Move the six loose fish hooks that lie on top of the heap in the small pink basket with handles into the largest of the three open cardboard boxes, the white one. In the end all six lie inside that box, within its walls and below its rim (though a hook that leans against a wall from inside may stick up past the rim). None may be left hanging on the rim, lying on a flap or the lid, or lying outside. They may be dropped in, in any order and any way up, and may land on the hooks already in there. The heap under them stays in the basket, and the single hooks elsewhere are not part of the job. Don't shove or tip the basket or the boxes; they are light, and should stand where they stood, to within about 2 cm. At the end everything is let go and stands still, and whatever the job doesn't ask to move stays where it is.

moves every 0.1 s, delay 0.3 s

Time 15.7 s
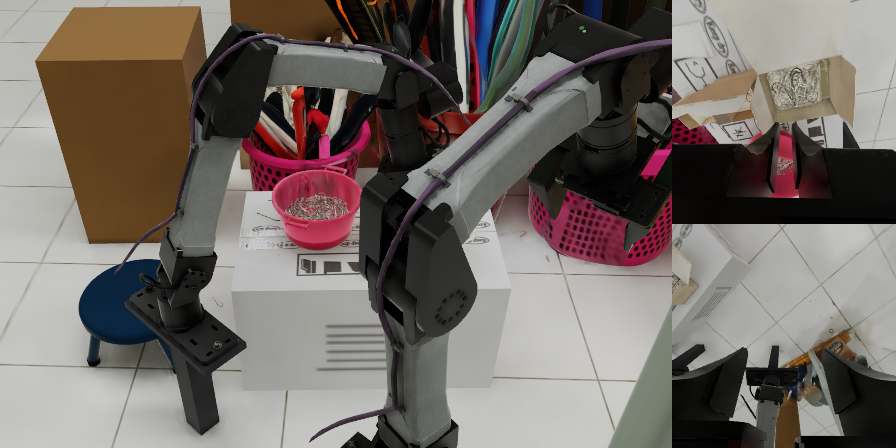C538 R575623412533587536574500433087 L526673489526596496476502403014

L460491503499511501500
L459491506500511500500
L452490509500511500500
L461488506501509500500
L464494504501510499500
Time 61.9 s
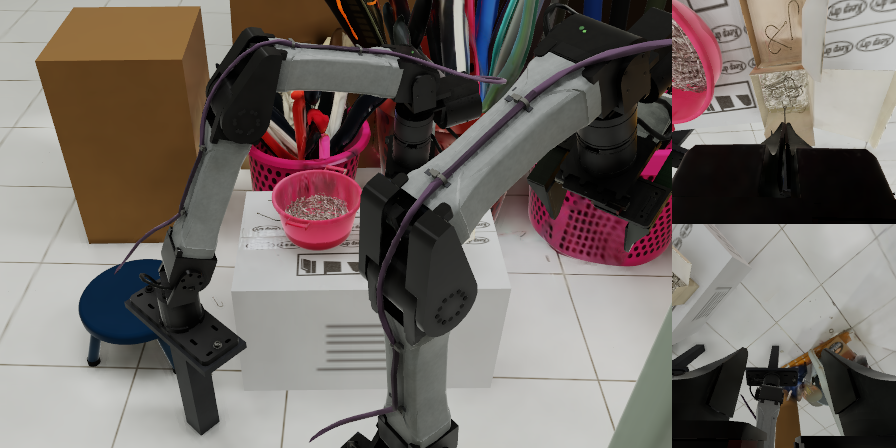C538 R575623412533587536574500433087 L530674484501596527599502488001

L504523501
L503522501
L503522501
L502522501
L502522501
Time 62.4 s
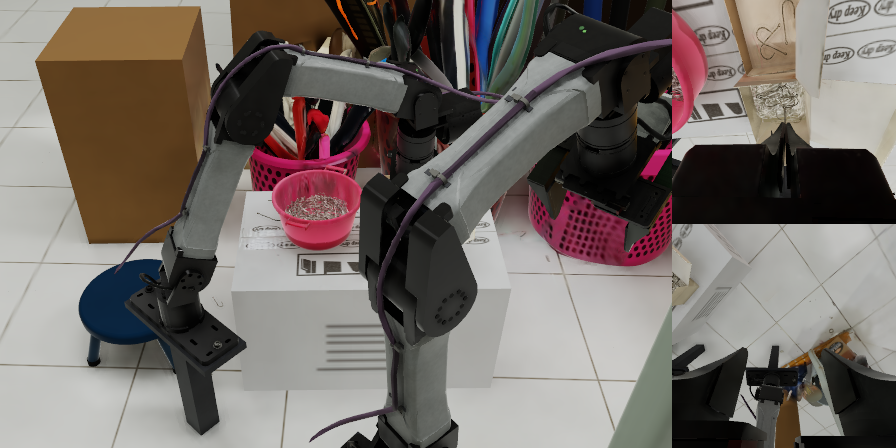C538 R575623412533587536574500433087 L532680484502596527599501490001

L501521501
L501518501
L501516501
L500514501
L500513501
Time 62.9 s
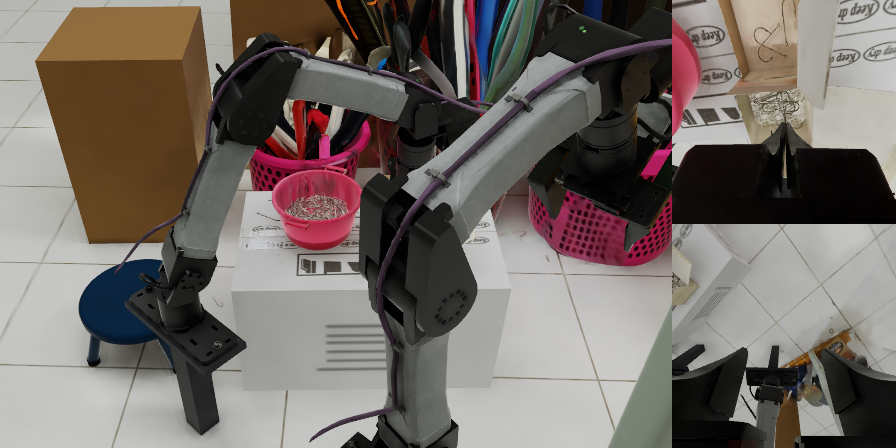C538 R575623412533587536574500433087 L532684484502596527599501490001

L499513500
L499513500
L498511500
L499506500
hold
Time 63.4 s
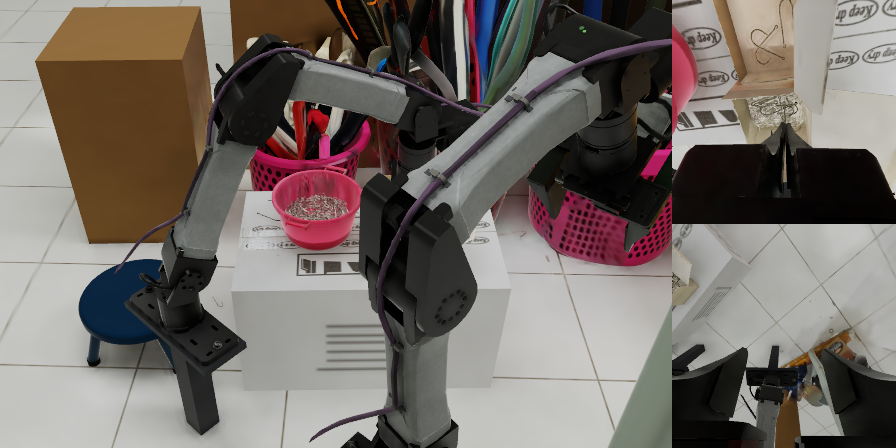C538 R575623412533587536574500433087 L532686485502596527599501490001

hold
hold
hold
L500490500501500500525
L500481500503501500525
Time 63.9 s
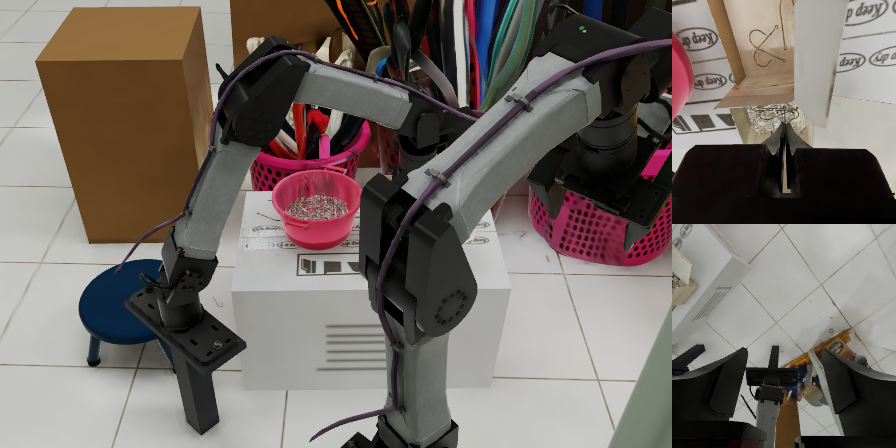C538 R575623412533587536574500433087 L532688485501596527599502490001

L499464501504501500519
L498447502505501499500
L489433506505500499500
L476426509505500499500
L464428512505500499500
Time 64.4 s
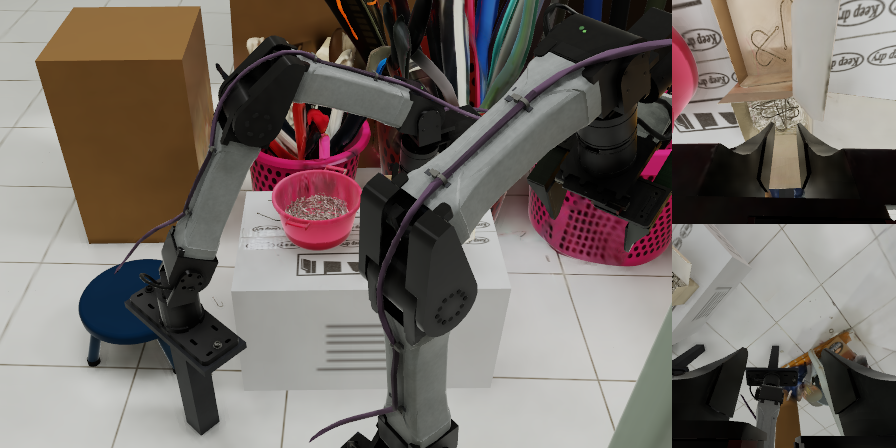C538 R575623412533587536574500433087 L533685485500596529599503489025

L459433514506501499500
L466452512505501500500
L477468507503501501500
L488480502
L492483501
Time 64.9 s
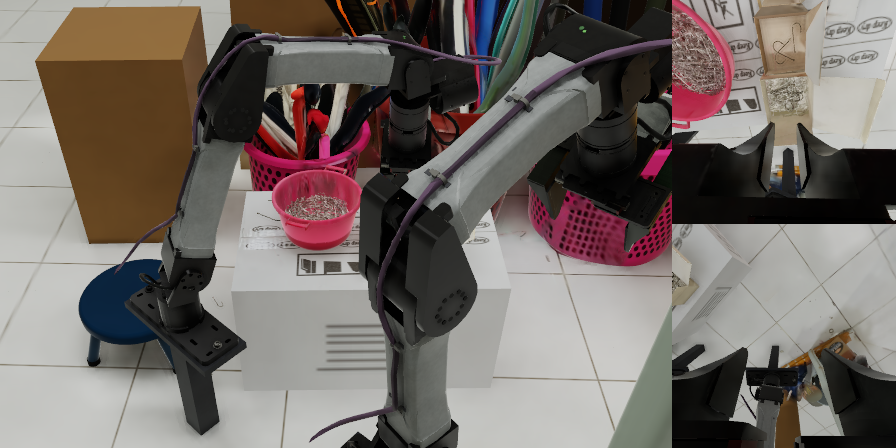C538 R575623412533587536574500433087 L527665488502594535600501491025

L494484501
L495484502
L496486501
L496488501
L496491501
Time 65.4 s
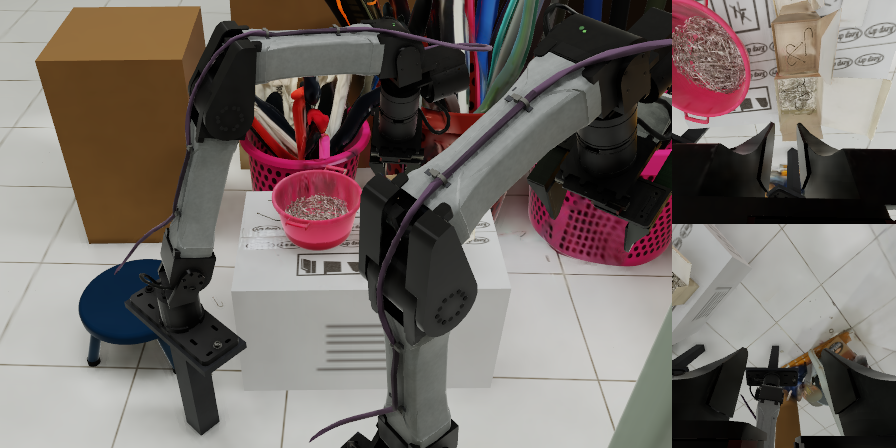C538 R575623412533587536574500433087 L524662489500594535599503490025

L498495501
L500498501
hold
hold
L501502500
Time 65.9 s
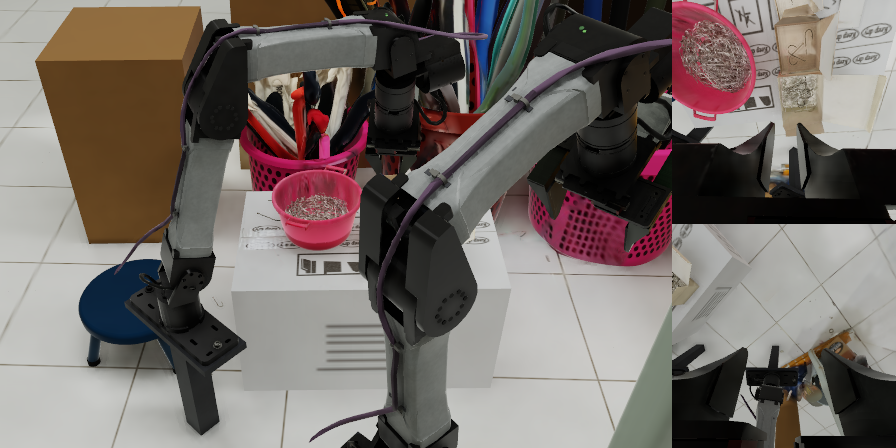C538 R575623412533587536574500433087 L523659489502593536599502489025

L501502500
L501502500
L501502501
L501502500
L501502500
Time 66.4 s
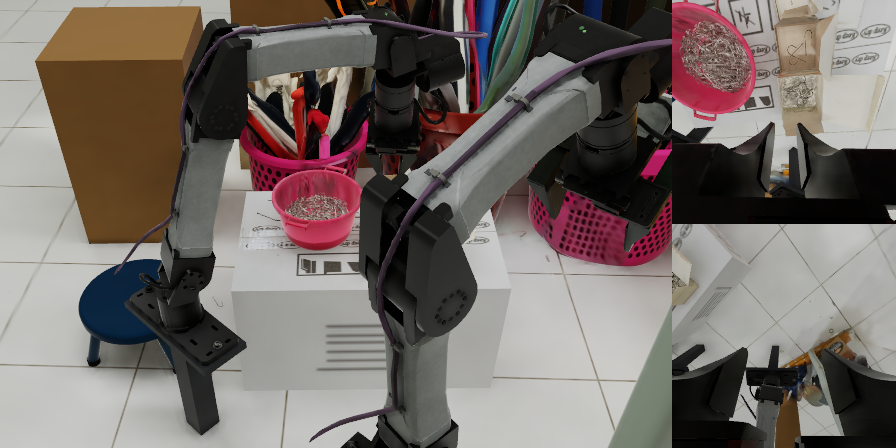C538 R575623412533587536574500433087 L523658489502593537599502489025

L501502501
L501502500
L501502500
L501502500
hold
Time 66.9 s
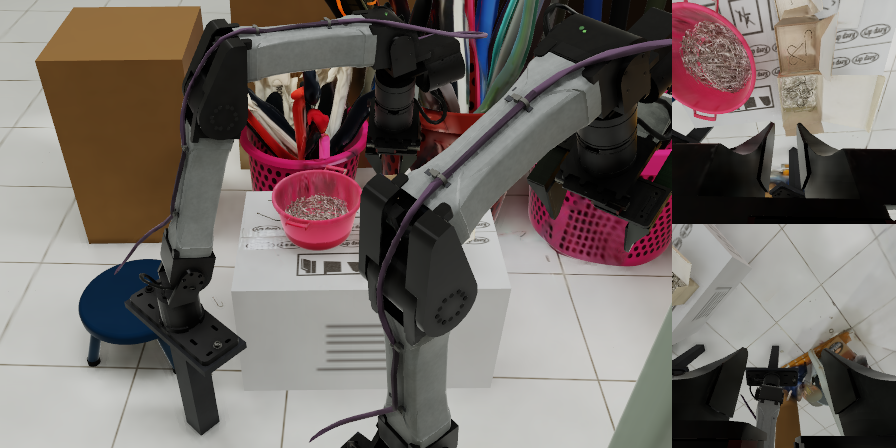C538 R575623412533587536574500433087 L523658489502593537599502489025

hold
hold
hold
hold
hold
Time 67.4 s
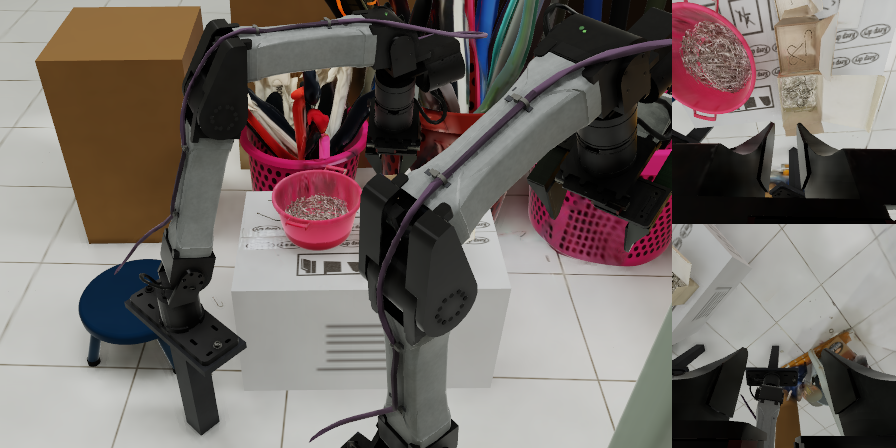C538 R575623412533587536574500433087 L523658489502593537599502489025

done
